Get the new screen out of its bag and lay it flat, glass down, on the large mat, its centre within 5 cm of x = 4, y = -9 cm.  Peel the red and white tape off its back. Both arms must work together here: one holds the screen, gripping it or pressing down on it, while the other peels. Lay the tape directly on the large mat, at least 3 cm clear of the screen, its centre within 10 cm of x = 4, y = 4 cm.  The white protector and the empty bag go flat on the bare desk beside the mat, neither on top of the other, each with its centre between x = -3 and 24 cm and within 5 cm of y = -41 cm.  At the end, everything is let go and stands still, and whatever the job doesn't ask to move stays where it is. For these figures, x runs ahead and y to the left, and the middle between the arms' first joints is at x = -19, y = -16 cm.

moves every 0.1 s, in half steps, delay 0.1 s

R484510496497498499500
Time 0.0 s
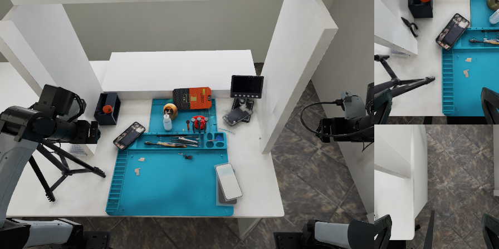C555 R610657348499589546600501501098 L412654352499590544600500504099

R466522490496496500500
R446534483493496500500
R434532479495496499500
R449518484
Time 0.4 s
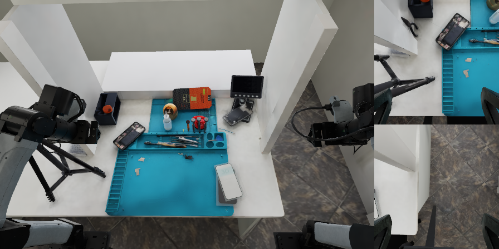C555 R602663346496592539600502506098 L412654352499590544600500504099

R451520485499502498500
R446526483497504499500
R435534480495502499500
R458520488
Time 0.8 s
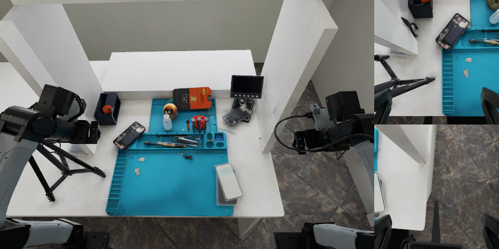C555 R591670342495594534599501511098 L412654352499590544600500504099

R459520489500506500500
R452526489500504500500
R438538485498500501500
R457526490
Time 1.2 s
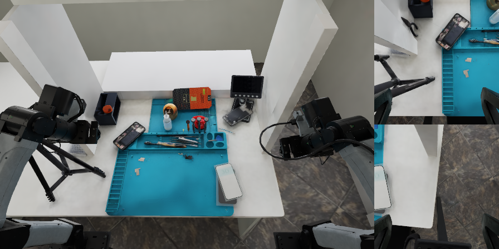C555 R582675340495595531599501513098 L412654352499590544600500504099

R456528493498504501500
R449534495497504502500
R436546494494500501500
R453538495493502500500
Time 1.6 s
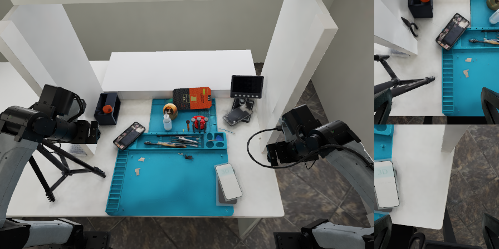C555 R573681339493596528599502516098 L412654352499590544600500504099

R454538497493502500500
R446542499496502500500
R436554498492500502500
R456542496493502500500
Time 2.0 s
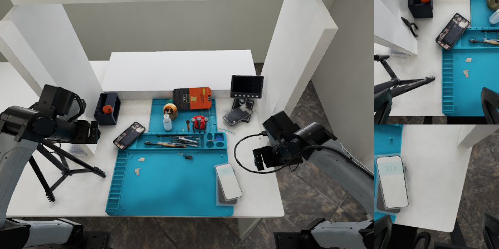C555 R564688338493597523598503518098 L412654352499590544600500504099

R454542497494502501500
R443544499493500504500
R435556496490498503500
R452546493489500502500
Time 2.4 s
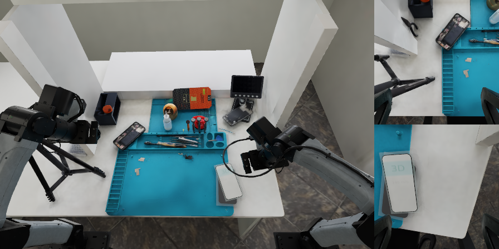C555 R556696339493598520598503519098 L412654352499590544600500504099

R449544493490498503500
R440546496491498505500
R431556494489496504500
R451544492489498504500
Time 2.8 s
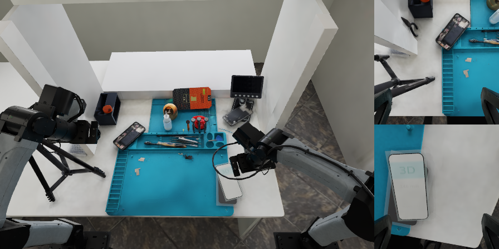C555 R547705338493599514598504522098 L412654352499590544600500504099

R454536492491498505500
R453530495494498506500
R452532493493498504500
R456528496493498504500
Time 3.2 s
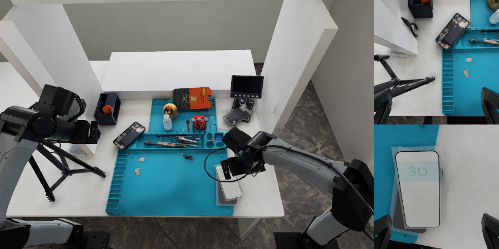C555 R543711338493599511597504523098 L412654352499590544600500504099

R463514501497500506500
R464506502498500508500
R465502504499500510500
R463502503499498510500
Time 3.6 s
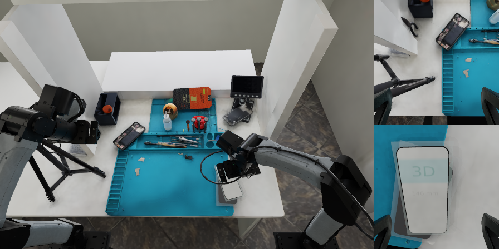C555 R540715337493599508597505523098 L412654352499590544600500504099

R464502505500498507500
R464500505500498507500
R462500506501498509500
R463496508501500509500
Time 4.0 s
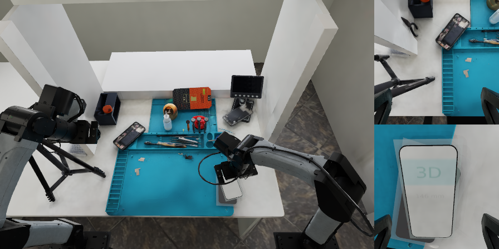C555 R538717337493600506597505524098 L412654352499590544600500504099

R467492508502500508500
R472490507502500508500
R475488505502500508500
R476488507502500508500
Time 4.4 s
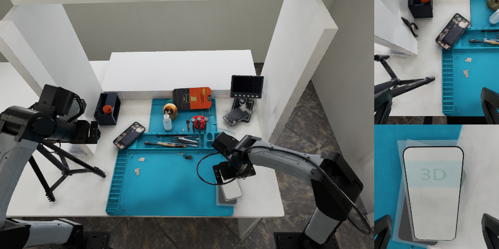C555 R537717337493600506597506524098 L412654352499590544600500504099

R475488508502500508500
R480490505501500506500
R488496503
R496500500
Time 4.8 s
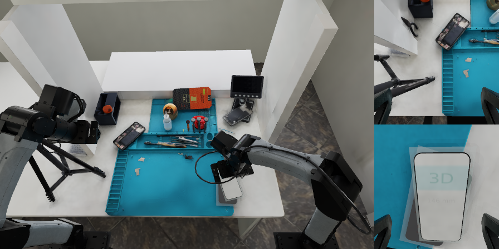C555 R535716337490599506597508524098 L412654352499590544600500504099

hold
hold
hold
R502512499499500498492
R504522500498500497492
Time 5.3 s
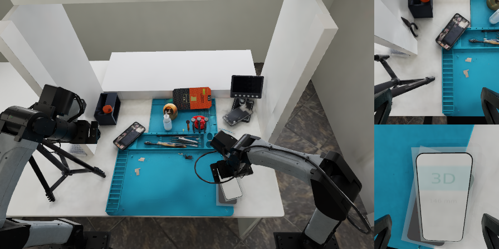C555 R534716338490599507597509524094 L412654352499590544600500504099

R507530496497500495492
R512534493496500493495
R516534488492500491500
R521536485491500489500
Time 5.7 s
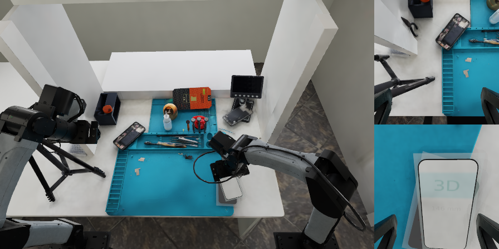C555 R533720339490599506597508524086 L412654352499590544600500504099

R523534484491500489500
R522530482491500489500
R522530482491500489500
R524532481491500489500
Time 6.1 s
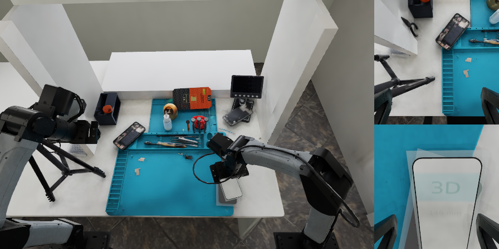C555 R534722338493600504597506523086 L412654352499590544600500504099

R524528481492500491500
R523522484495500491500
R521518485495500491500
R520518486496500493500
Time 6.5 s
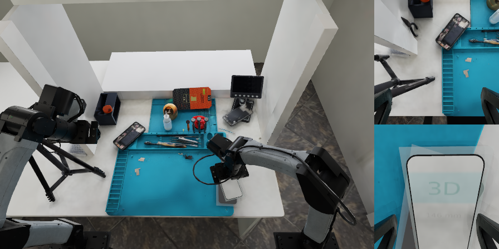C555 R534724338494600503597505523086 L412654352499590544600500504099

R520518486496500493500
R520516486496500493500
R514512489497500495500
R510506494
R507504496
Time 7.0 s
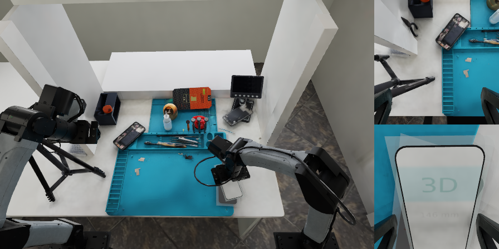C555 R536725336496600501597504523086 L412654352499590544600500504099

R505504497
R505502497
R505502497
R505502497
R505502497499500498495
R505502497499500498495
R503502498499500498493
R502502496497500499493
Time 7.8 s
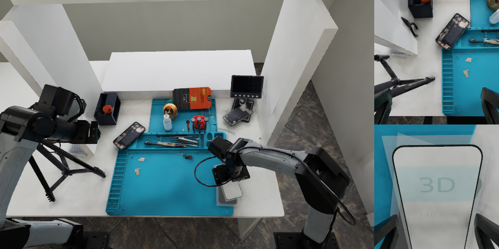C555 R536725336497600501597503523078 L412654352499590544600500504099

R501502497497500499493
R501502497498500501493
R498502497498500501493
R498502497498500501493
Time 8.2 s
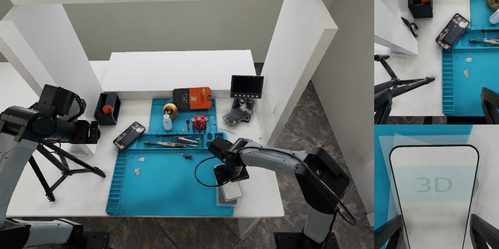C555 R537725336497600502597502523069 L412654352499590544600500504099

R498502497498500501493
R498502497498500501493
R498502497498500501495
R498502497498500501495
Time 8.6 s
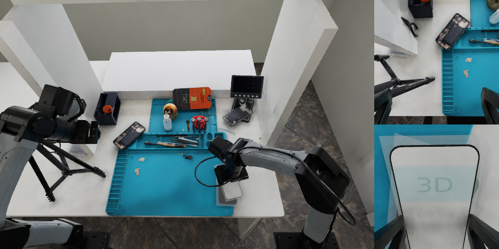C555 R537725336497600502597502523067 L412654352499590544600500504099

R496490500500500504506
R492478502502500508500
R488460507507500512500
R483444510512500516500
R490440511513502518500
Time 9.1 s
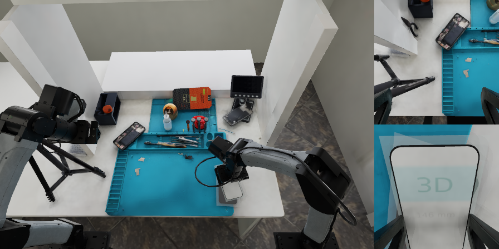C555 R537723336496600503597503523067 L412654352499590544600500504099

R501442509513504518500
R523460500510510513500
R539472496508514509500
R559480493507520508500
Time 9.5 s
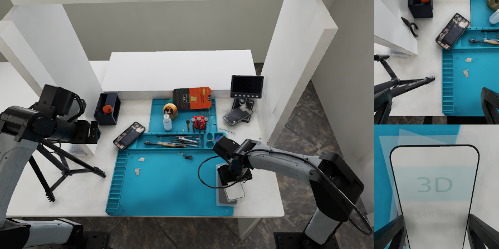C555 R542721333494600505598505520067 L412654352499590544600500504099

R567480495507522508500
R555480498507520508500
R555482498507520508500
R556484497507520508500
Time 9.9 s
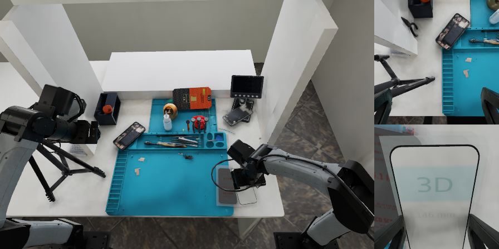C555 R554722329495600505599505511067 L412654352499590544600500504099

R551484500509518507500
R540486502509516507500
R534490503506514506500
R531490505505512504500
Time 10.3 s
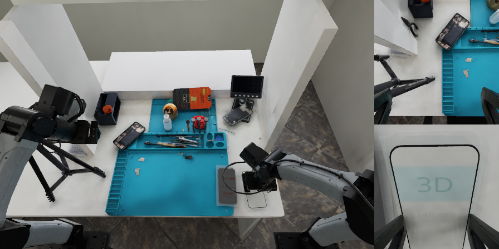C555 R562723326496600505600504504067 L412654352499590544600500504099

R517496509503508501500
R505498509500504500500
R503502510499504498500
R504508507496504498500
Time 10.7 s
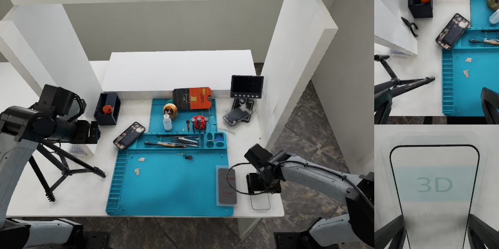C555 R564724325497600503600503501067 L412654352499590544600500504099

R502506508
R502506508499504498500
R502506508497504499500
R502506508497504499500
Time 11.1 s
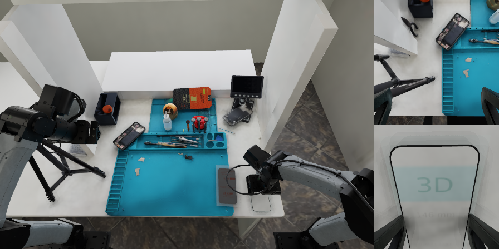C555 R565727324500600499600500501067 L412654352499590544600500504099

R500502512
R498496513
R496494514
R496494514
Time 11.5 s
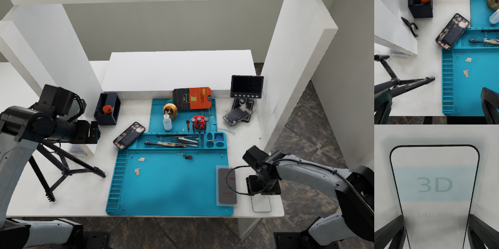C555 R565727324500600498600500501067 L412654352499590544600500504099

R496494514
R498494513
R498494513
R498494513
R498494513
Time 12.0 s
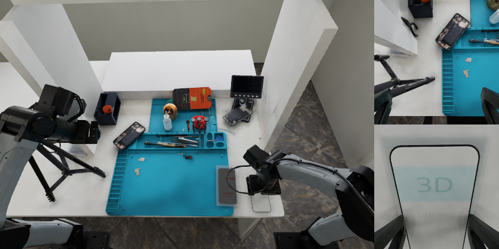C555 R565727324499600498600501499067 L412654352499590544600500504099

R497494511
R496494509
R497496506
R498498504
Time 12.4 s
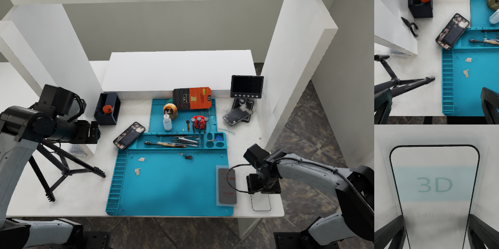C555 R565727325499600499600501499067 L412654352499590544600500504099

hold
hold
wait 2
R499500498500498500515
R499500498500498500515
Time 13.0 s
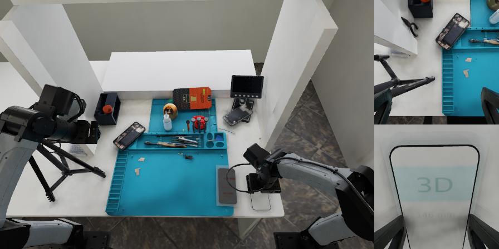C555 R565727325499600499600501499073 L412654352499590544600500504099

R499500498500498500508
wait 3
R496490505504500502500
R494480510508500505500
R486462520515500510500
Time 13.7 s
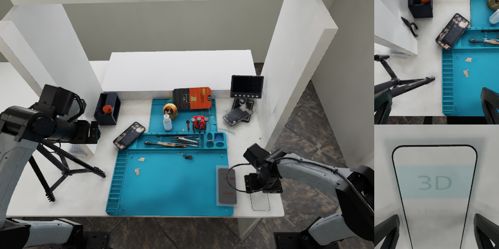C555 R565726326499600500600501499081 L412654352499590544600500504099

R480444526523500515500
R470444524533502513505
R465452516540504509505
R462466506546508503508
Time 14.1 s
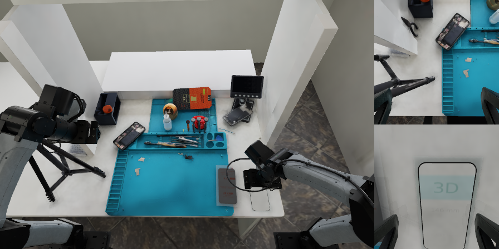C555 R558718331490598520600509503087 L412654352499590544600500504099

R468478498547514498506
R478492494545520494509
R483498498547526493507
R484502505548530495500
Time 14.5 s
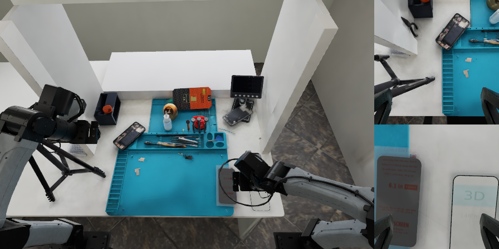C555 R549715332490590541599510503097 L412654352499590544600500504099

R487506510549534497500
R489516513547538498500
R494524513546540499500
R495522515545538501500
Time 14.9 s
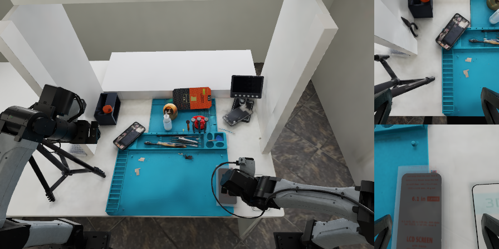C555 R541715334494577564599513494097 L412654352499590544600500504099

R499518514542536501500
R505512513536532502500
R501506513532528502500
R497506511524520502500
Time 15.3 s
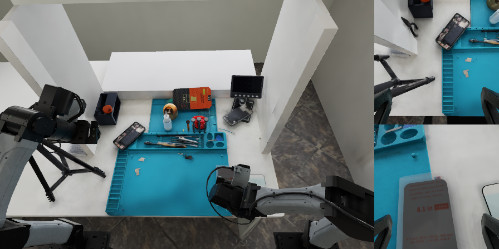C555 R539719336505564577597514482097 L412654352499590544600500504099

R493508509518514499500
R496510505512508497500
R498508504508506498500
R498510501505504497500
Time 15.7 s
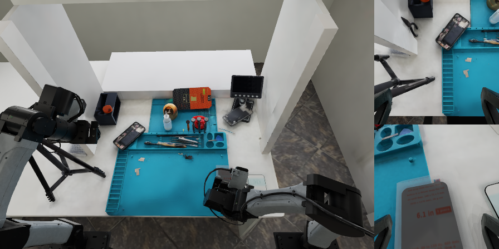C555 R538721337509561579597513479097 L412654352499590544600500504099

R498512501504502495500
R498514501504502495500
R497514499504502495500
R497506499
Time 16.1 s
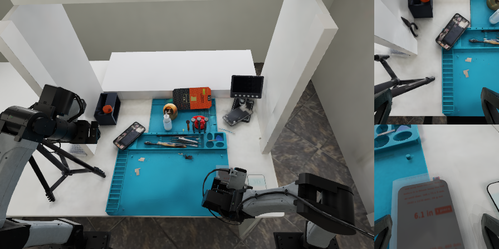C555 R538724337511560579597510478097 L412654352499590544600500504099

hold
hold
hold
hold
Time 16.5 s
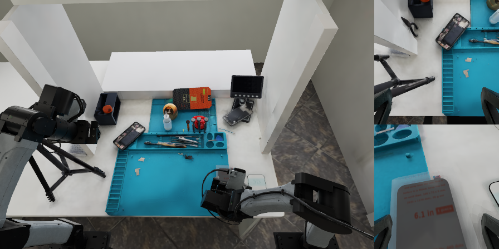C555 R538724337512560579597510478097 L412654352499590544600500504099

hold
hold
hold
hold
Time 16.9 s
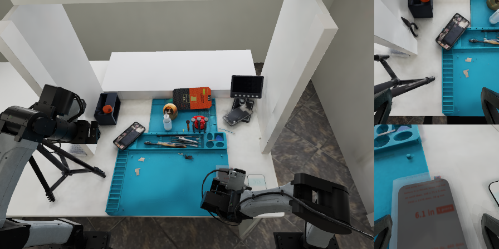C555 R538724337512559580597511478097 L412654352499590544600500504099

hold
R497502499497498499500
R492504498495498503500
R489504497495494503500
R487506498494492501500
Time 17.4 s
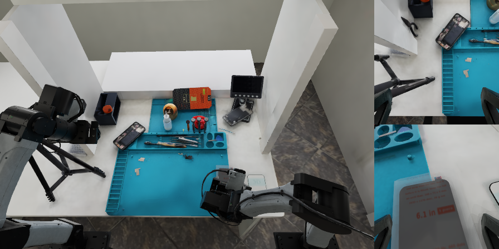C555 R537723338511558580597512478097 L412654352499590544600500504099

R485506497494490501500
R486508496495490499500
R490510494490486492500
R490514492487482487500
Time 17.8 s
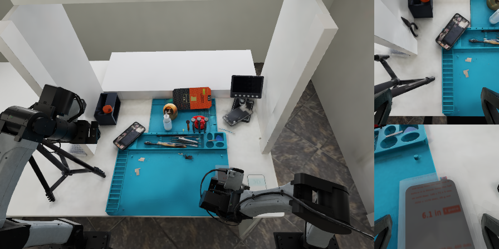C555 R535723338509559581597512481097 L412654352499590544600500504099

R488518488485476479500
R490518487483470475500
R491516489486476480500
R492512491488482488500
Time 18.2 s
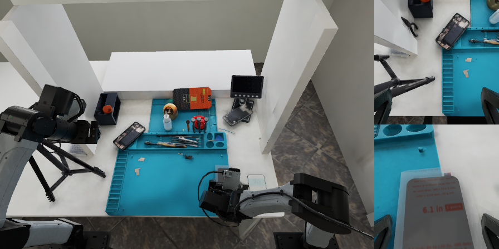C555 R534725337507562578600501490097 L412654352499590544600500504099

R496510493491490493495
R496508493494492497495
R497506495493494500490
R497506495493496500490
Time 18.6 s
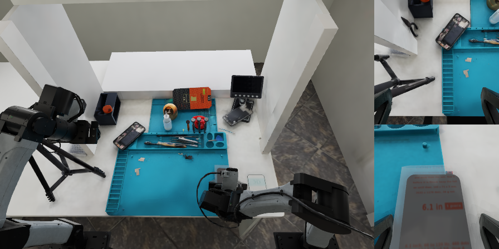C555 R534725337506563578600498494090 L412654352499590544600500504099

R499506494496496500490
R499506494496498500495
R500506496496498500495
R500506496496498500495
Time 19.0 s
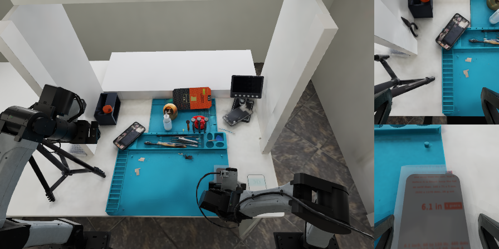C555 R534725337506563578600498494090 L412654352499590544600500504099

R501506495496498500505
R502504496
R502504496
R502504496
R502504496
R502504496
R503504498
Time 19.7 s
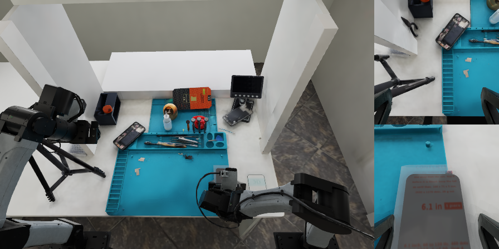C555 R533725337505563577600498495090 L412654352499590544600500504099

R503504498
R503504498
R503504498
R503504498
R503504498
R502504499
R502504499
R502504499
R502504499
R502504499
R502504499
R502504499
R502504499
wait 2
R497492502500500504500
R490480503502500508500
R481464504503502512500
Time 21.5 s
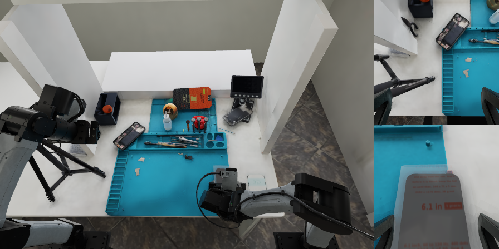C555 R533725336504564577600499495090 L412654352499590544600500504099

R472450507504504519500
R464448505498508520500
R454446504493512520500
R441444502488520523500
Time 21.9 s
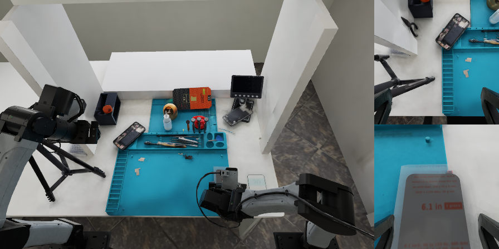C555 R533724334505570572600499494090 L412654352499590544600500504099

R436444501485524525500
R429446505482530525500
R428448508481532523500
R428450512479534524500
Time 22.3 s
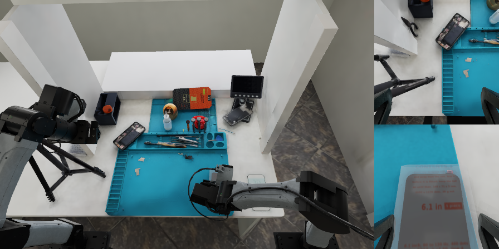C555 R524719329509584553598502480090 L412654352499590544600500504099

R430450516479536524500
R435452520478536522500 L514508496503506498500
R436456521477536520500 L528518493506512499500
R439458522477534520500 L546530484511520496500
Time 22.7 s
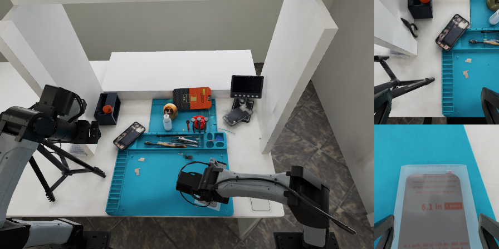C555 R517716326512593535593502464090 L414656352500589545600499502099

R442460523476534519500 L558534477515526494500
R447464524478530518500 L565538473515528494500
R449466528482528517500 L570542473515530494500
R461472528488524514500 L558538477511526496500
